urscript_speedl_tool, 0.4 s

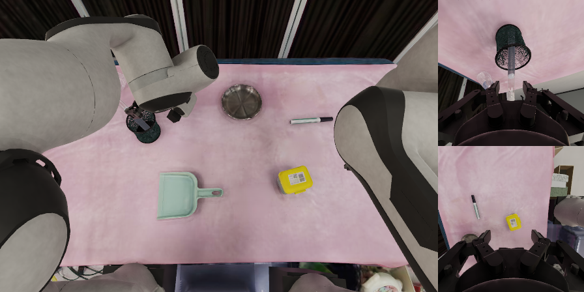R 264 545 210, -2 100 0, -6 0 -100, 85. L -248 686 396, -68 72 13, -34 -15 -93, 50. Camera 850, -1 93 36, 100 1 0

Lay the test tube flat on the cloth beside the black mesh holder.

speedl(in_tool([0.000, 0.000, 0.000, 0.00, 0.00, 0.00]), a=5) # right
rq_move(0) # right
speedl(in_tool([0.002, 0.000, 0.000, 0.00, 0.00, -0.01]), a=5) # left
rq_move(105) # left
